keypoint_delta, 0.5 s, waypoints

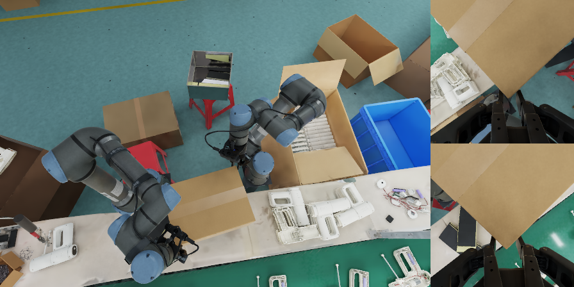R -157 939 -32, 8 99 14, 88 0 -48, 36. L 95 940 300, 1 94 -35, -87 18 46, 23. Camera 2049, 0 92 40, 100 0 0

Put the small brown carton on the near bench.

R502515477523500491482500511 L507515472517495488478503509
